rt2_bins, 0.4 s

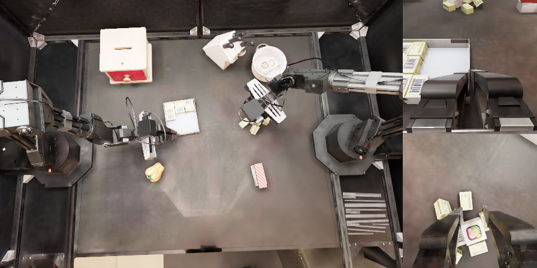R 99 -150 59, -19 41 -89, 80 59 10, 27. L 53 95 28, 10 -90 -42, -99 -11 1, 1. Camera -146 15 917, 22 -1 -98, -4 -100 0

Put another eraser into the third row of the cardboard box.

0 129 128 128 128 128 128 145 128 128 128 128 128 128 255
